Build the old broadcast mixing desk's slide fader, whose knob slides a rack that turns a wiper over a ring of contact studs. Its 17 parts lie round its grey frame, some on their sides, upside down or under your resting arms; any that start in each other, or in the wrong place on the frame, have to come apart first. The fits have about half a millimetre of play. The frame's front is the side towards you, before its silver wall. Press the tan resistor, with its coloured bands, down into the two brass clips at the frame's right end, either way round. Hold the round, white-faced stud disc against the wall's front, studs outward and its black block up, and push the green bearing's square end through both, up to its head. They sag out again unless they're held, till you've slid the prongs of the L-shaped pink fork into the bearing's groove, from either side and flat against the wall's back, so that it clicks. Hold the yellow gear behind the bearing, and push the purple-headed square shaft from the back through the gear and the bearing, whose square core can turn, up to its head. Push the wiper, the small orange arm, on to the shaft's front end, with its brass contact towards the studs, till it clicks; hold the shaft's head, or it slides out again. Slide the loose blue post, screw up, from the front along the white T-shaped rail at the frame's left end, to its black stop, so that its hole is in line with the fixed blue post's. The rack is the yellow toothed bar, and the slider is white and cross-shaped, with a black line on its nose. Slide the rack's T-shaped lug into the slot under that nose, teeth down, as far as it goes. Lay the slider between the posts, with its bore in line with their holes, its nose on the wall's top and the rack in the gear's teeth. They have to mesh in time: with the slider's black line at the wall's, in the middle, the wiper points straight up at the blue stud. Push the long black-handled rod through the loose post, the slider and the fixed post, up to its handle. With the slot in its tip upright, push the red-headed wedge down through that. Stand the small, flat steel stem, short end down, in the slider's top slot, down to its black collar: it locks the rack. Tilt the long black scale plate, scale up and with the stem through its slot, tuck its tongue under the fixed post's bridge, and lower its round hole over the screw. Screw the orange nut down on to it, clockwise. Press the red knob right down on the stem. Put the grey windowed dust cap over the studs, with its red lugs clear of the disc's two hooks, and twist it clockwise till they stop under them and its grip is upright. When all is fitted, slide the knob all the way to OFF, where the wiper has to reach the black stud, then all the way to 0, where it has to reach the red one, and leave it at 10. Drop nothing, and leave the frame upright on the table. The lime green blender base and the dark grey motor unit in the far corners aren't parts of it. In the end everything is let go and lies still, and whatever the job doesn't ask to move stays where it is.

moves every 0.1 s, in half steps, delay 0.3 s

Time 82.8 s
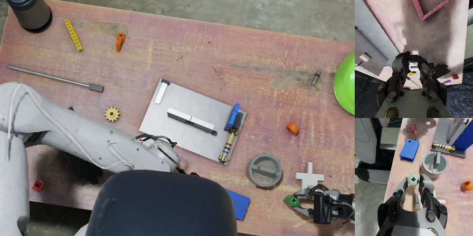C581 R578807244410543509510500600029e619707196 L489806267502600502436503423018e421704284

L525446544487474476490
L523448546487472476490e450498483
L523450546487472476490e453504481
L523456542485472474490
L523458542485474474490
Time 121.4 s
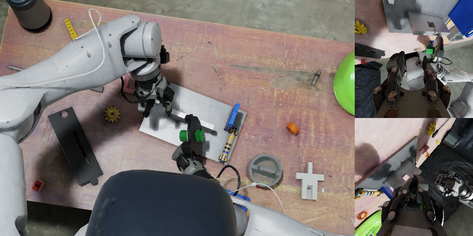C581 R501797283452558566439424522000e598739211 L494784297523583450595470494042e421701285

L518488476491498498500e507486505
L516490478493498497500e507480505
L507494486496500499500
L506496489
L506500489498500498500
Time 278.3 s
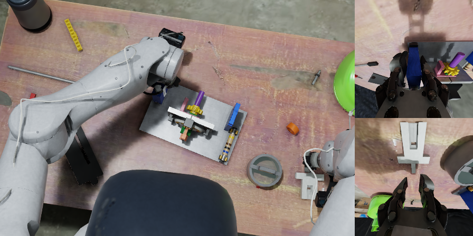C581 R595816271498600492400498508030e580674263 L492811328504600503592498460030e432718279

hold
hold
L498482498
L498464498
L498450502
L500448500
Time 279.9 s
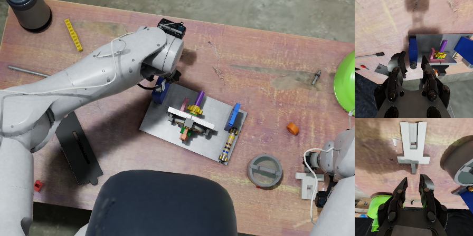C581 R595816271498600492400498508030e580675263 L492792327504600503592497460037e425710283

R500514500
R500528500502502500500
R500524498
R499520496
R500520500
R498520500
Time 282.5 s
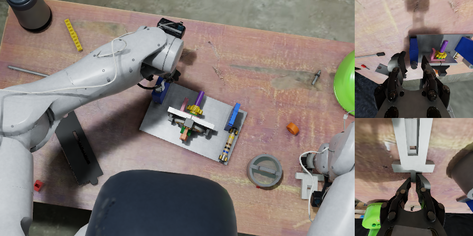C581 R596826272497600493400498508012e581682264 L491793328504600504592498460037e424709283

R471440528498512511490 L514482479529522500500
R479462527501508506490 L511488484516514499500
R477464527502508508490 L505492485512512500500
R465456527498512513490 L508488488518514500500
R459446543501514514490 L511488482518516500500
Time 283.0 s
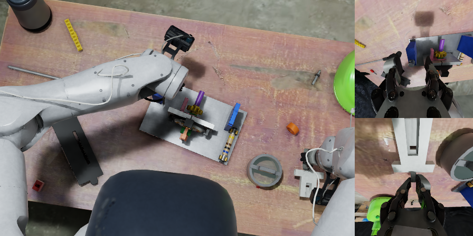C581 R592815275493599492401494514012e581673262 L495789324506597523585507449055e419708283

R456452543501514514490 L511488482520516498500
R452458544501516516490 L509488484520516498500
R450460547501518516490 L511488482518516498500
R472474532502510508490 L506492489510508500500
R470480532500510510490 L506492487512510500500
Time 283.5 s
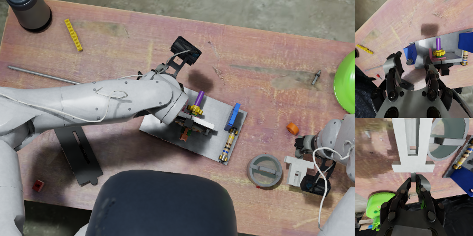C581 R581804282479597492405482527012e582665260 L497785322511591540578517440055e415708282

R457480539497516517490 L509488486520514496500e484516489
R451476550501518516490 L510490480518516497500e481522487
R450478547501518516490 L509492476516516497500
R446478547500518518490e517508493 L512488479518516497500
R452480546499516516490e517510495 L510492480516516497500
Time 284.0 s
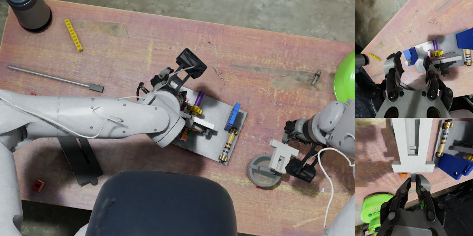C581 R571798292467594495413471540012e584663258 L500781319518583552571526435055e412708281

R450480545500518518490 L510490480518518497500e478524484
R448478545498520519490 L508488480520518496500e475530478
R451480542499518516490 L509494476513516495500
R450480545499516516490 L510490480513516495500
R447480543497518517490 L510490480515518495500
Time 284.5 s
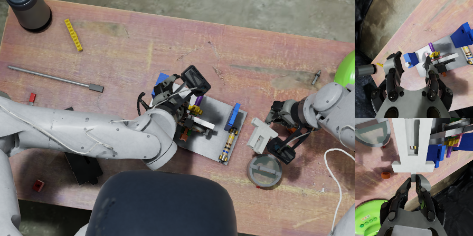C581 R560793302453588500425460553012e586665257 L504777316528573562563535430055e409711279

R449482543499518516490 L510492478515518495500e472528473
R449482541500516518490 L508492478515518495500e469534467
R447482543498518519490 L508492476513518493500
R451482542499518516490 L510492480513518493500
R454486538499514515490e509524502 L510492478513520495500
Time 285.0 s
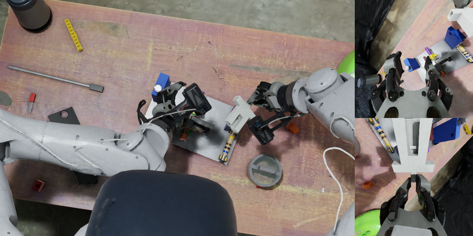C581 R547787314441580508442451565012e587668258 L507773311542561567553544427055e403715275

R461492532498512513490e509526502 L510492478513520495500e473514475
R467494529500512512490 L507492482511518494500e472516473
R480498514499508506490 L502498489505508497500
R486498511499504504490 L506496491507512496500
R484498513499504504490 L516492487511520494500
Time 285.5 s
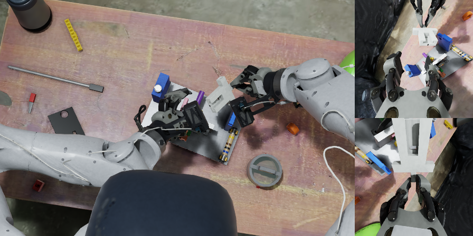C581 R535784324432571517460445573012e587673259 L511769306559547565542551425055e397717270

R484498511499504504490 L510498490511516496500
R489500504 L508504498506506499500
R496500503 L507510503
L507510505
L507508505
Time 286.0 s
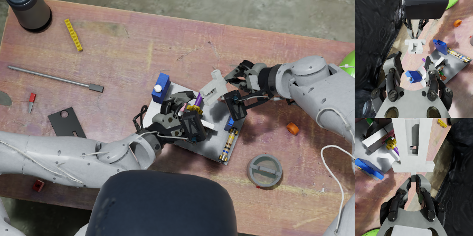C581 R533783326430569518464444575012e587675260 L514767304568539562536556425055e395718268

R496500499 L509508506
R496500499 L509506504
L504504501e498508492
Le495506493
hold
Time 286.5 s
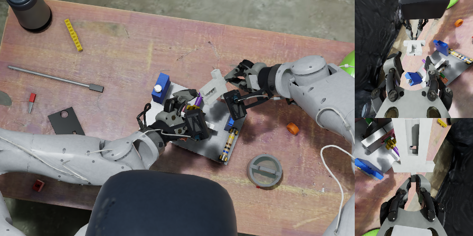C581 R533783327430569518464444575012e587675260 L516768306568539562536557426055e396719269

hold
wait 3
L508506509
L516510517
L517506513
L514506509
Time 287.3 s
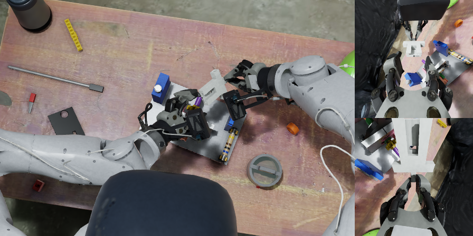C581 R533783326430569518464444575012e587675260 L517769307568540562535556425055e397720268

L514506507
L512506508
L509504506
L509502506
L511502506
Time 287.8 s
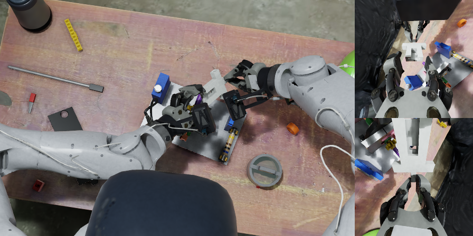C581 R533783326430569518464444575012e587675260 L520771310568540562535556425055e400721269

L511504506
L509504506
L507502503
L504500499
L504498497500502498460
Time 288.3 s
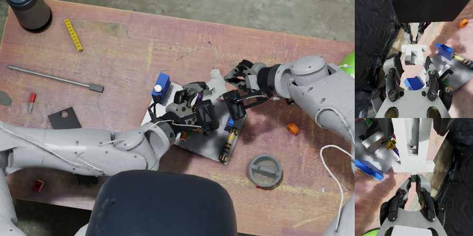C581 R533783326430569518464444575012e587675260 L522772312568540562535556425055e402722270

L502498498500502500460
L500500500500500500460
L500500500500500500460
L500500500500500500460
hold
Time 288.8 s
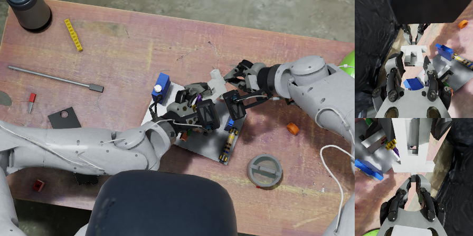C581 R532783326430569518465444575012e587675260 L523772312568540562535556425048e403722270

hold
hold
hold
R500500502500500500514
R500500500500500500513
R500500500500500500510
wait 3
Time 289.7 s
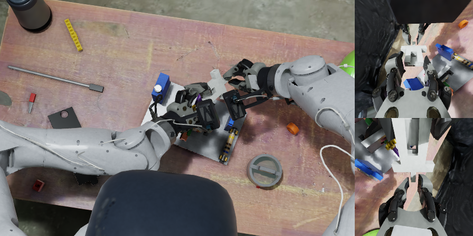C581 R532783327430569518464444575023e587675260 L523772312568540562535556425048e403722270

hold
R511488496
R523476493
R522480498
R520482498
R519482492
R522482496
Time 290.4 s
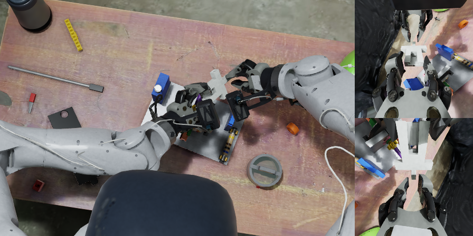C581 R535780326430569518464444575023e588672258 L523772312568540562535556425048e403722270

R518484497
R514488497
R511490496 L500500500495496495490
R511490496 L500500500490494490490
R512490498 L502498500487494488490
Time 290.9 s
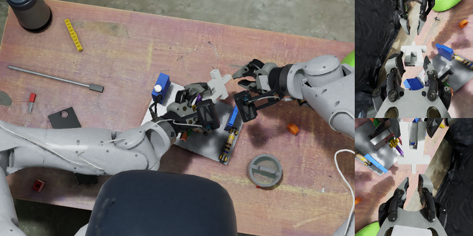C581 R538776325430569518464444575023e590669256 L523772312568540562535556425048e402722270

R512490498 L498498502487492488490
R510494498 L498498502472482471490
R506496499 L500500500455472456490
R504498499 L498502502445466450490
L498500502442464444490
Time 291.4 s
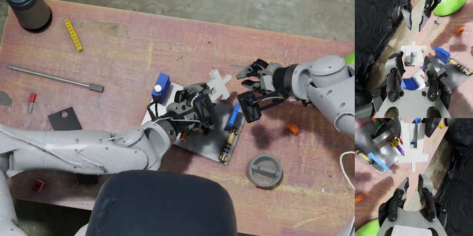C581 R540774324430569518464444575023e591668255 L523772312569539561549537421048e402727265

L498500502440462443490e506566415
L496504501440462445490e515566409
L496502501440462443490
L498502500440462443490
L498500500440462443490
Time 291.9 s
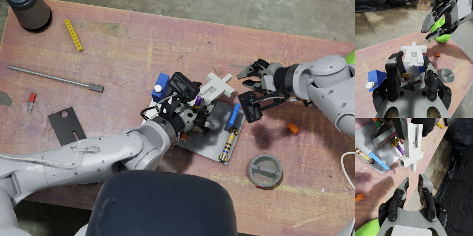C581 R540774324430569518464444575023e592668254 L522771313568538563573466441048e403740249

L498500500440464443490
L496502501440462443490
L496502503440462445490e570530401
L496502501440462443490e580522401
L494502501438462443490
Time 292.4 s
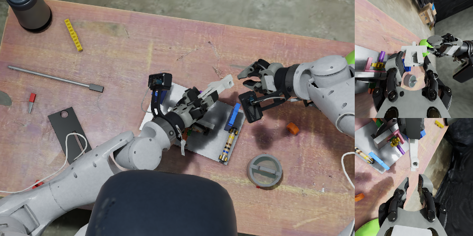C581 R541774324430569518464444575023e592667254 L521772313567538564549413500048e413751227

L494504501440462445490
L496500503440462443490
Re507504496 L496502501465478466490e553492459
Re507504496 L495502503490492492490e505498495
L496502503480486482490
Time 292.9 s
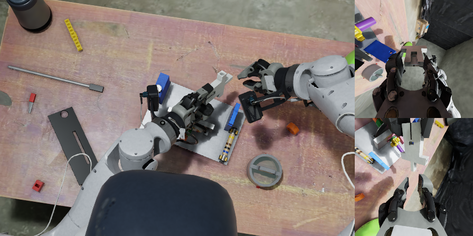C581 R541774324430569518464444575023e592668254 L521773313566539564498415553048e430754208

Re500502500 L502498500482488483490e516496491
Re500502500 L500502498493496495490e493502504
Re500500500 Le478504514
L500494502482488481490
Re500500500 L502496502482488481490e515496491
